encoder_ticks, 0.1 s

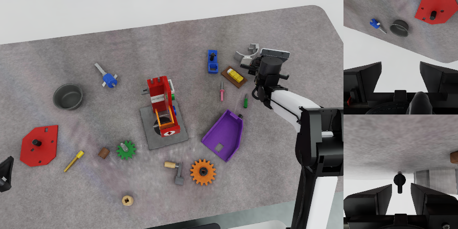R joints -8 139 90 20 18 10, 615 -431 32, 79 -41 -46, 46 89 1, 31. L joints 28 62 61 -42 30 0, 309 364 250, 79 -15 -60, -9 94 -34, 62. Camera 162 1 748, 38 -6 -92, -16 -99 0
1961,3635,3072,2281,2250,2159,31,2366,2750,2745,1571,2389,2049,62

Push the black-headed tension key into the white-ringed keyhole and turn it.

1957,3656,3099,2267,2248,2158,30,2366,2750,2745,1571,2389,2049,63
